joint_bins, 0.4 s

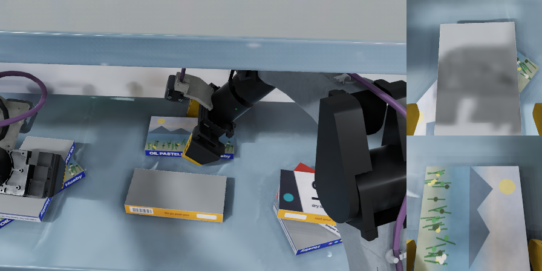R joints 21 126 111 -58 -38 -63, 418 40 16, 0 65 -76, 100 0 0, 92. L joints 17 63 53 -45 11 19, 284 287 61, 60 -1 -80, -8 -100 -4, 93. Camera -112 -11 558, 70 4 -72, 5 -100 0

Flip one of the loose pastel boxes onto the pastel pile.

128 128 128 128 128 128 255 129 139 129 127 129 128 255
